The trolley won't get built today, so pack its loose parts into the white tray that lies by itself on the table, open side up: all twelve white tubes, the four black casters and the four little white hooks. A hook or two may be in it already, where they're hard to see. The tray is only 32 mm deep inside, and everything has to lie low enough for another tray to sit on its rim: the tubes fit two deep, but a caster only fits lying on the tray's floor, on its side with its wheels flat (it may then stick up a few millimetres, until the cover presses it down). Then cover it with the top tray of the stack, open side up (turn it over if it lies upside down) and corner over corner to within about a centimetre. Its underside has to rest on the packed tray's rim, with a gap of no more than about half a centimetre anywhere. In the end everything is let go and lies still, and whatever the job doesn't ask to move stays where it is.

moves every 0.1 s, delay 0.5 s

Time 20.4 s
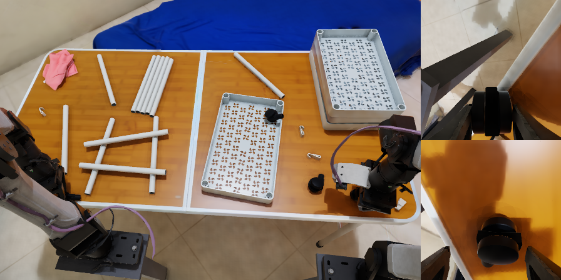C560 R587676307500600496533503594062 L392676312515593465465538586032

R500502503 L499490504
R499502503 L497479507
R499501502501500500485 L493469514503501500500
R499501502500500500485 L491464518506502500500
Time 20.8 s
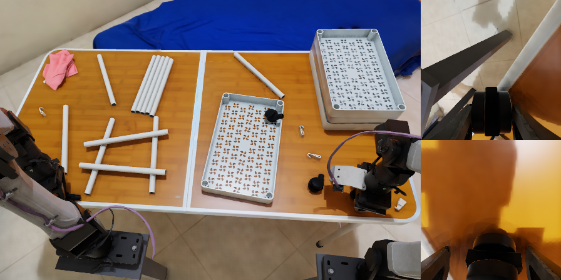C560 R588680309500600498533501594062 L392676312515593465465538586031

R499501501500500500482 L489470519511506500500
R499501500500500500490 L489478520515509499500
R500500500499500500489 L487488520519511498500
R500500499499500500494 L484493522522512498500
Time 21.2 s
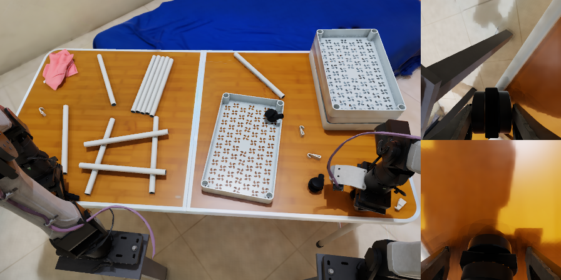C560 R588680309501600499533500594059 L391674313515593465465538586031

R500500499499500500494 L479496527526512500500
R500500499499500500494 L476496532528514501500
R500500499499500500494 L475496535529514502500
R500500499499500500504 L474495536530515503500
